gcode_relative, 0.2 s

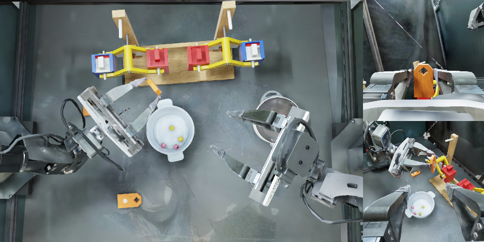R 42 -73 322, 42 84 -34, 90 -45 0, 53. L 126 59 250, 58 -77 25, -74 -63 -22, 33. Camera -2 -9 857, 12 1 -99, 1 -100 -1

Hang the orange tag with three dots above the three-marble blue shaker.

T1 G91 G1 X0.0 Y0.0 Z0.0 A0.0 B0.0 C0.0 S54.2
T2 G91 G1 X13.0 Y9.3 Z1.5 A1.7 B-1.6 C8.2 S0.0
